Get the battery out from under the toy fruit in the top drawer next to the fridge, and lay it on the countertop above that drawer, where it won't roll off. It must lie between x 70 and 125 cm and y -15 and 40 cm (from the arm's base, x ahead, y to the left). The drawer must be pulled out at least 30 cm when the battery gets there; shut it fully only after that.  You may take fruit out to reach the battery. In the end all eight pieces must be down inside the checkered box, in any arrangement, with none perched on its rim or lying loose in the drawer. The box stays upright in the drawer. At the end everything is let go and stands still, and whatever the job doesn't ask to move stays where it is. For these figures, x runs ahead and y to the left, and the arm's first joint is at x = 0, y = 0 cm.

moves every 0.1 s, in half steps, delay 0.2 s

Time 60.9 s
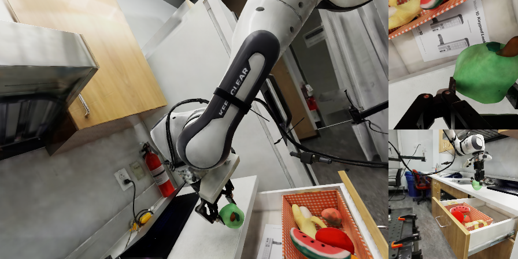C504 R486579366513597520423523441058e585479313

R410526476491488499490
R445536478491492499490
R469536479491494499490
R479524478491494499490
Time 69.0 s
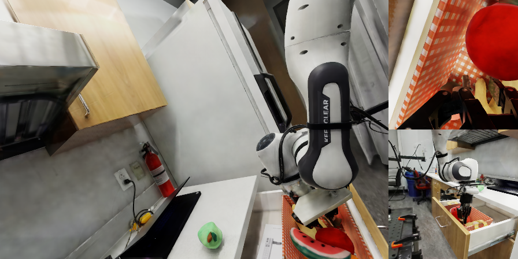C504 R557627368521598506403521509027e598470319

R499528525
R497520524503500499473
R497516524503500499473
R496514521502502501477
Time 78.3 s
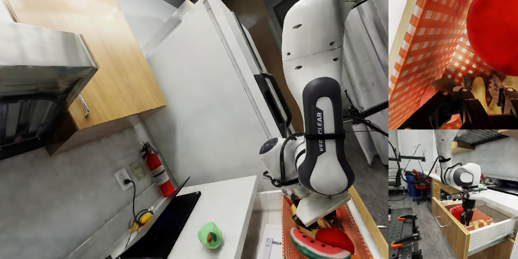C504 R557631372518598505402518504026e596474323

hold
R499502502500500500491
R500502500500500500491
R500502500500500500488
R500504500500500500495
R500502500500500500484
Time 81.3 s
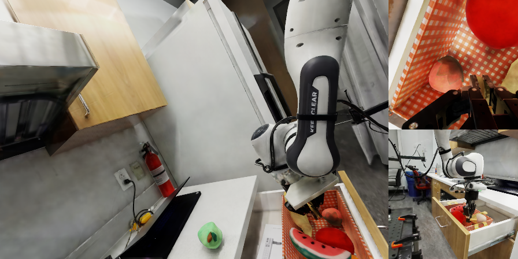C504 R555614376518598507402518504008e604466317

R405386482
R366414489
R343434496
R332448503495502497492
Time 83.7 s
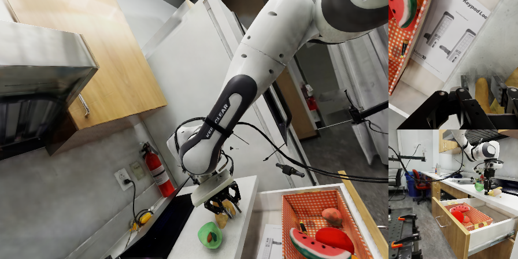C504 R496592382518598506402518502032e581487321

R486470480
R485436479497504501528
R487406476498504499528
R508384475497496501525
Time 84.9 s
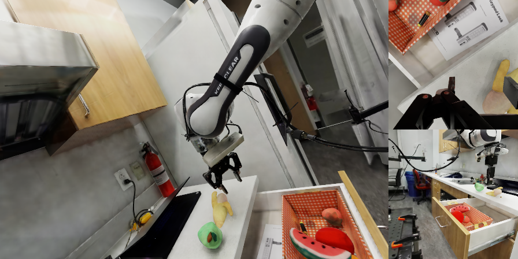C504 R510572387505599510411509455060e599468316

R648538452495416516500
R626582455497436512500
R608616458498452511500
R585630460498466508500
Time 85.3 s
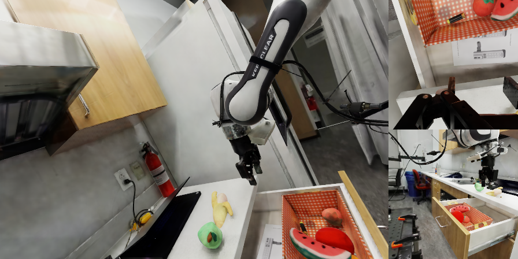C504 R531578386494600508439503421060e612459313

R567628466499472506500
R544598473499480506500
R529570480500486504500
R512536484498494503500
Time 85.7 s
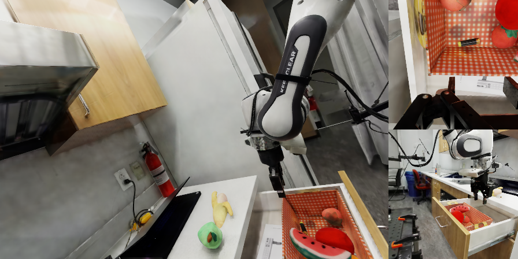C504 R543597383491599507453501412060e614460315

R502512485
R497498486
R497494486
R497494486
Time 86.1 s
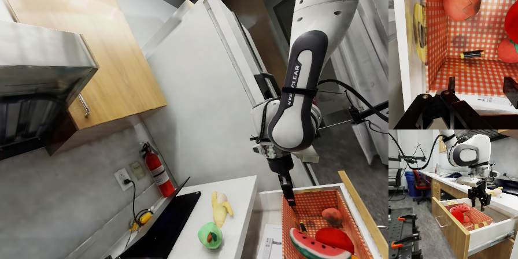C504 R545602383490599506456501410060e612461317

R498494487
R498494487
R498494487
R498494487
R498494487
R500494488
R501494491
R504494493
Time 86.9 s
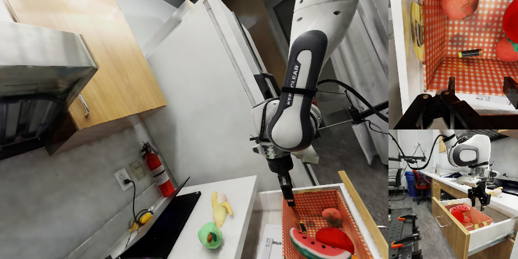C504 R544602382489599505455500411060e612461317

R503494495
R505496496
R504496498
R504496498
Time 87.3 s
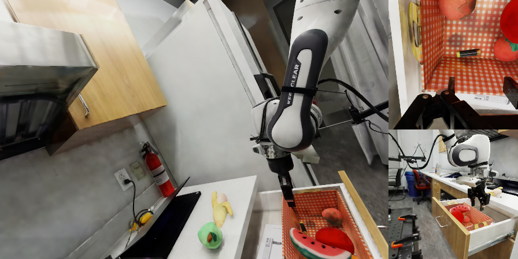C504 R544602381489599505455500411060e612461317

R504496498
R502496497
R502496497
R502498497
R502498497
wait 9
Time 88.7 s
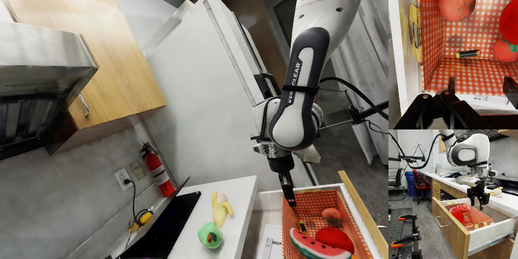C504 R545602381489599505455500410060e613461317

R502512501500498500500
R504524500
R508554498503492499500
R513582498503490499500
R512604500504488498500
R511614502502488497500
R499610509501490498500
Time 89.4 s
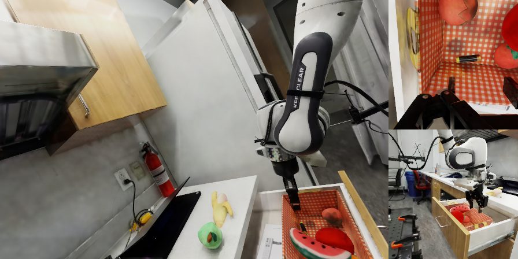C504 R547609380488599506459501409060e610463319

R491602515501494498500
R486588519
R479576523
R479564523
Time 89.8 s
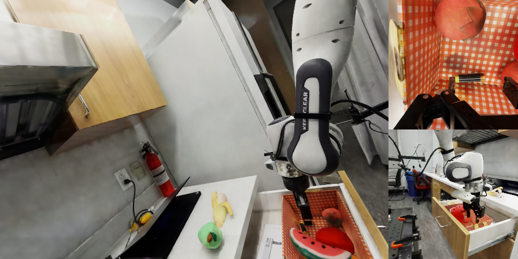C504 R548623379489599506461501408060e604470326

R480558521
R484550518
R485544517
R486534515
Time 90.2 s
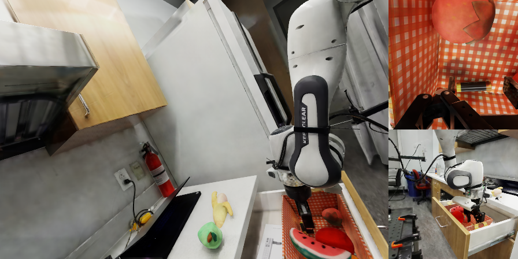C504 R547629380489599506461501408060e601474329

R489526514
R490520513
R490518513
R490518513
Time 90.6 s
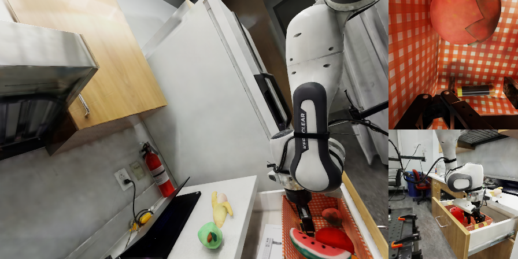C504 R547631380489599506461501408060e600476331

R491518511
R491518511
R491518511
R491518511
R491518511
R492516509
R495514509
R499508506
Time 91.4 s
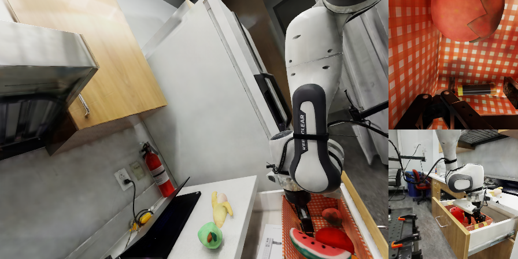C504 R546632381489599506462502408060e599477331

R501502505
R502500504
R502498504
R502498504
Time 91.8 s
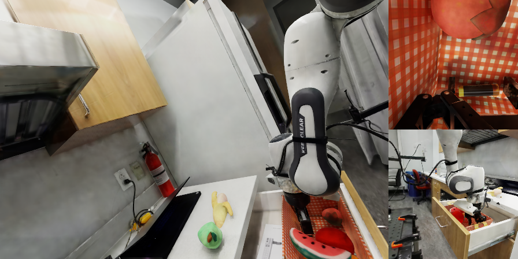C504 R545633381489599506462502407060e599478332

R502498504
R503498502
R503498502
R503498502
R503498502
R503498502
R503498502500500500460
R503498502500500500460
R502498501500500500460
R503498499500500500460
R501498498500500500460
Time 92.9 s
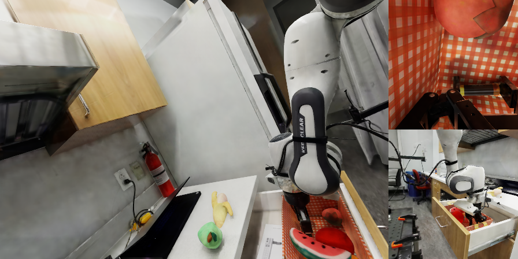C504 R545633382489599507463502407049e599478332

R501498498500500500460
R504484498
R507470497
R510440495500502500490
R514412492
R518374485498514499490
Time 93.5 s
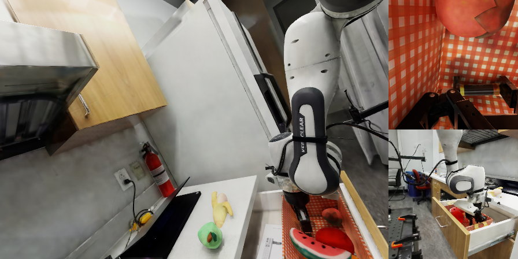C504 R545632383488599507462502407049e600476331

R523346481498528496490
R510326487496540495490
R494318491497548498490
R457334514497550498490
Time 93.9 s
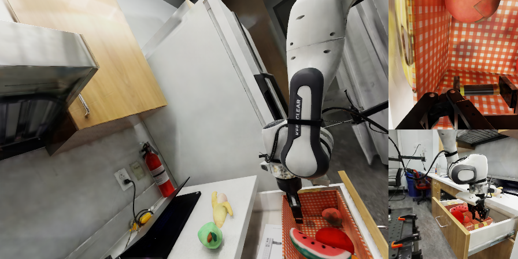C504 R545615385489599509454503411049e605468324

R423356538497552498490
R395390565497554498490
R376418584497554498490
R361454598496554495490
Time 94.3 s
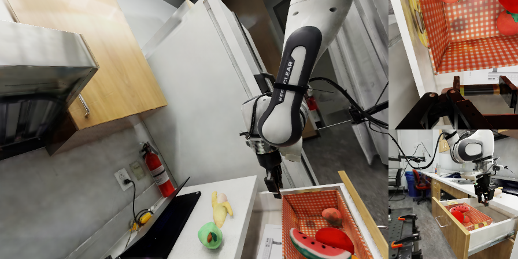C504 R535591390490599511433502426049e609462316

R350482608496552495490
R350502608496550495490
R354512606498546496490
R380526582498536496490
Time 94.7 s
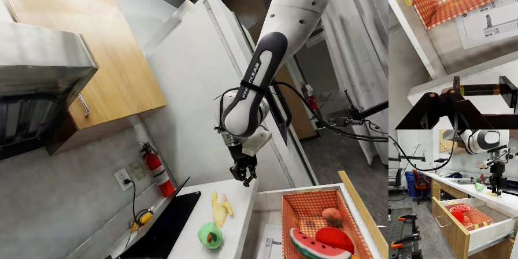C504 R515582407493599513415501448049e599472322

R404534559498528496490
R435544531497518498490
R456548511497510498490
R471540498496506500490
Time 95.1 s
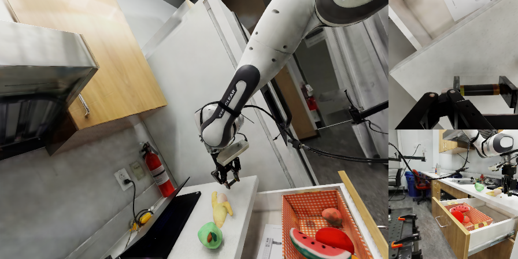C504 R504586416496599514409502459049e590483328

R479530492496504500490
R483520490
R484514488
R484508488
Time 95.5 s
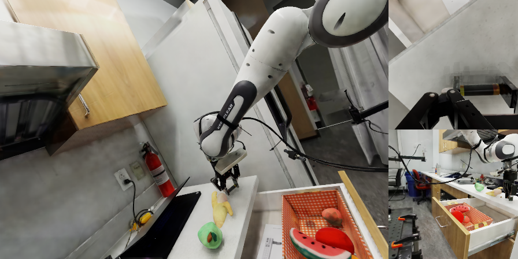C504 R503593417498599514408503460049e587489331

R484504488
R481500489
R481498489
R482498487496504502517
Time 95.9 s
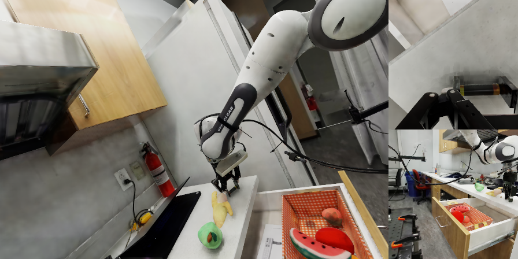C504 R503594417498599514408504460049e586490331

R484498488496504502517
R484500488496504502517
R485500486496502502511
R485500486
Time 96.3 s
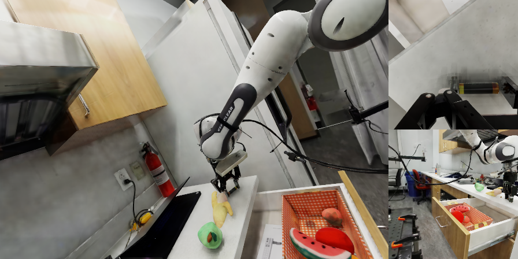C504 R503594418498599514408504460064e586490331

R485500486
R484488483
R485476482
R486442477
R488412469
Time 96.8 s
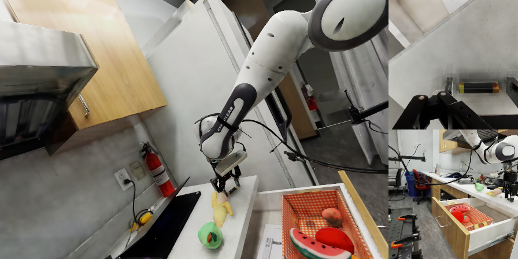C504 R502593418497599514408503460066e586489331

R490384452494506499500
R489368437494508499500
R483392408494520491500
R479424384494532487500
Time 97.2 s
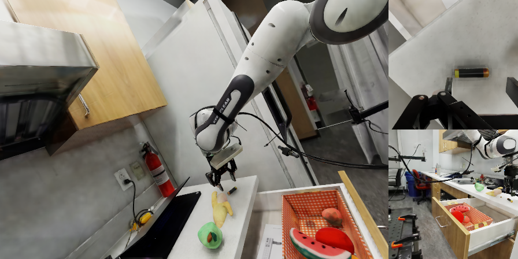C504 R500581417497599515408503461066e587486328

R470460353494544480461
R462484334497554475461
R462494339498554473464
R465496353498552476474
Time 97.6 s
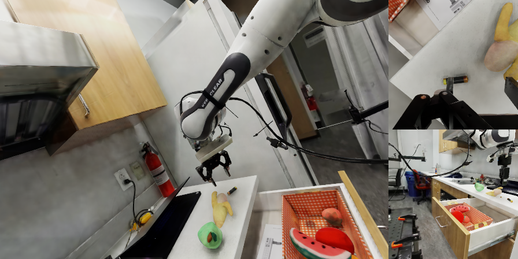C504 R496572399506599511403508479053e586482321

R473496395500540481483
R481498430499530486493
R491498464501518491500
R496498484500512493500
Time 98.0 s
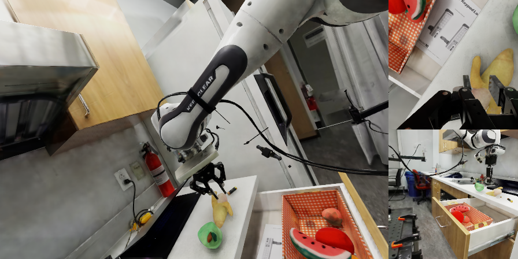C504 R491571379518598508402518501026e581483315

R500498488499506495500
R498496487498504496500
R498496485
R496496484
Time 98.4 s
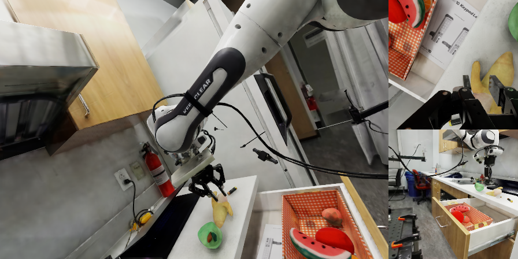C504 R491572380520598509402519504026e580485314

R497496482
R497496482
R497496482
R497496482
R497496482
R496498484
R494500487
R496500491
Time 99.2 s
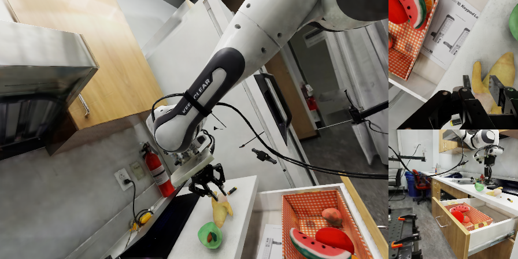C504 R491571379521597508402520504026e580485314

R499502495
R498500496
R498500496
R498500496
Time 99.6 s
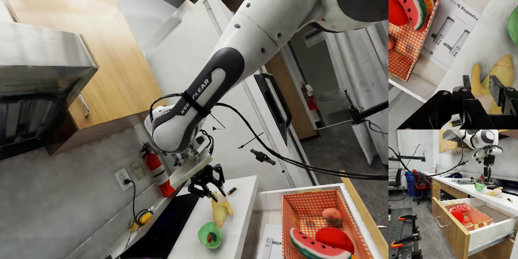C504 R491571378521597508402521504026e579485314

R499502495
R499502495
R499502495
R499500495
R499500495
R499500495
R498512499499506502500
R497522505498512503500
R498542515500518504500
R497558524499524506500
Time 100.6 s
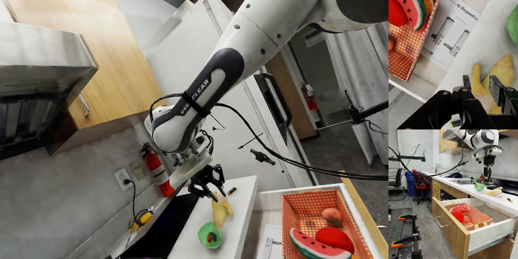C504 R491572378521597507403521508026e579486314

R495562523500518507500
R498562520500510507500
R497550512499504506500
R500540504
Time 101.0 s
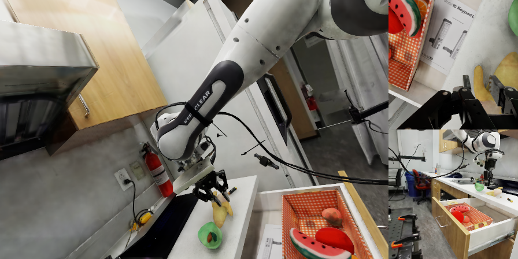C504 R492580381521598506403520515026e577489315

R502532501
R502530501
R504530500
R506532501
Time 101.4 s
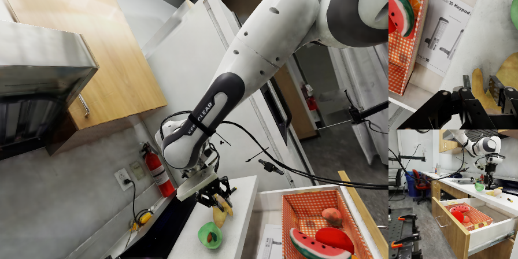C504 R492585382521598505403520516026e576491316

R507532500
R507532500
R507532500
R505530499
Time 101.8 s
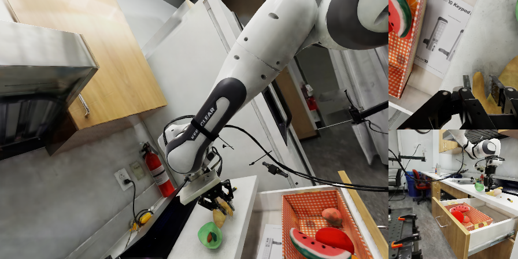C504 R492589382521598505403520516026e576492316

R505522499
R503514499
R501508498500500504491
R501506498500500504491
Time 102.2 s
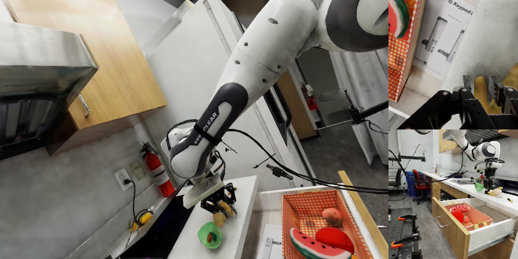C504 R493592382521598505403520516025e576492317

R501508498500500504487
R501508498500500504494
R501508498500500504484
R501508498500500504489
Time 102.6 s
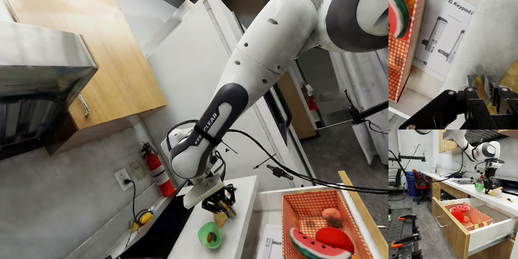C504 R493592382521598505403520516011e576492317

R501506498500500504491
R502506497500500504493
R503502495498502503493
R503500495498502503493
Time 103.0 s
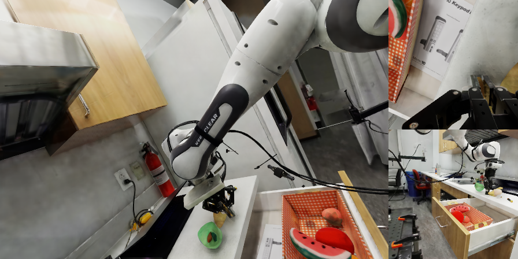C504 R493593383520598506403519516008e576492317

R504500493
R506500494
R506500494
R506498494
R506498494
R506498494
R506498494
R506498494
R506498494
R506498494
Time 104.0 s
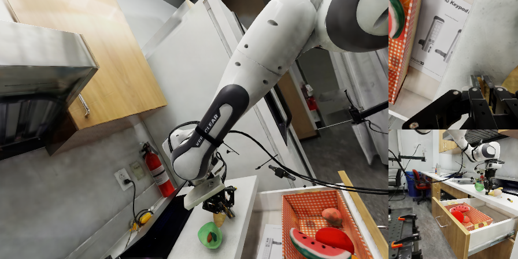C504 R492593383520598506403518517007e576492317

R506498494
R503498495
R500500496
R498500496
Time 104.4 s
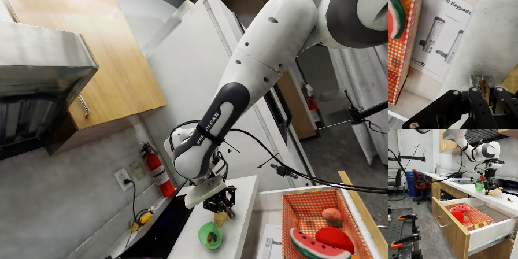C504 R493593382519598505403518517007e577491316

R497500498
R497500498
R497498498
R497498498
R497498498
R497498498
R497498498
R500486496
R504474493
R532456489
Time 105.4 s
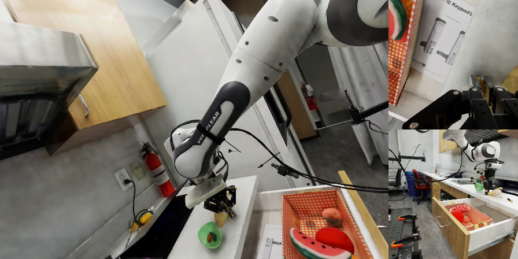C504 R494593382519598505403518517007e577490316

R558440486499496497493
R605452482499494497493
R642468481499492497493
R676494480500490496493
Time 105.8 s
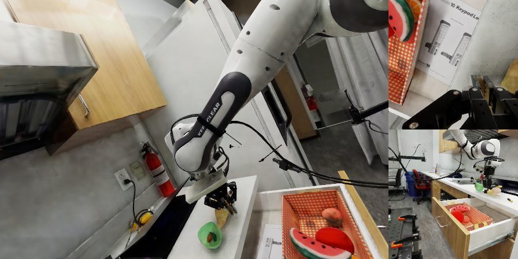C504 R500587380519598503403518517007e583482314

R696512478499488495493
R700528474499486495493
R699536473499486497493
R692540474499486497493
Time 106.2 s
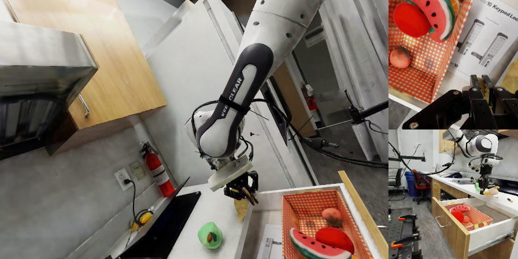C504 R522589377521598502403520514007e593470311

R686540475499488497493
R652544480501488498493
R619550488502490501493
R572562497502492501493
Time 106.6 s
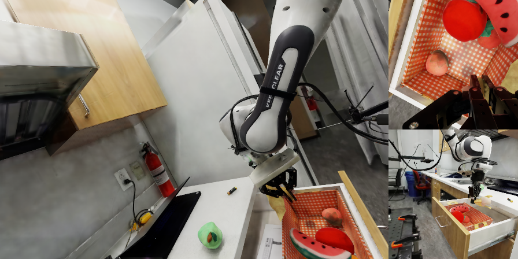C504 R549598373523597500403522510007e603463309

R540574508503492499493
R516582517503494499493
R503592523504494498493
R494600525504496498493
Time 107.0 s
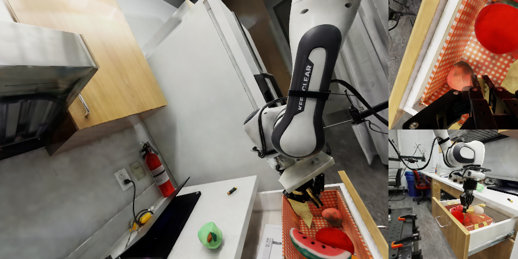C504 R559608369522598500403521508007e605462310

R492602525
R489588526
R491574527
R490560524
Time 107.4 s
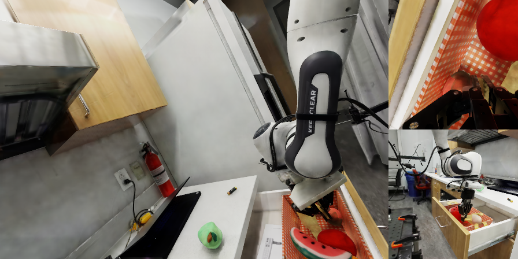C504 R560621369521598502403521508006e598467313

R488552523
R485536524
R483522527
R484512530500496500521
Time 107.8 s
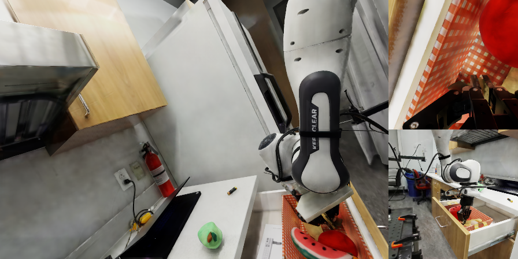C504 R561628368522597502403522508006e594471315

R484508530502496501521
R484506530502496501520
R485506528500496500511
R488506528
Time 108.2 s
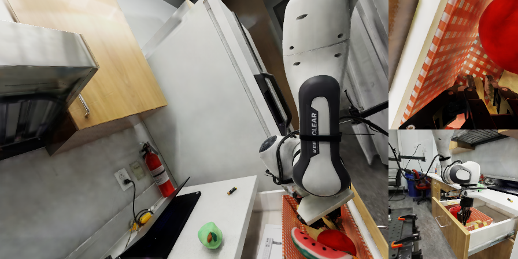C504 R560629369522597502403522508026e593472316

R488506528
R483494527
R482480526
R476446525500496500540
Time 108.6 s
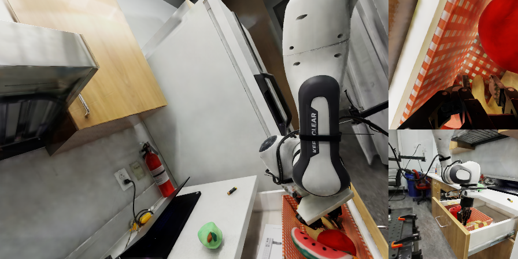C504 R560629369522598502403522508027e593472316

R470410522500496500540
R472366518500496500540
R474332517501496498540
R482308517501494498534
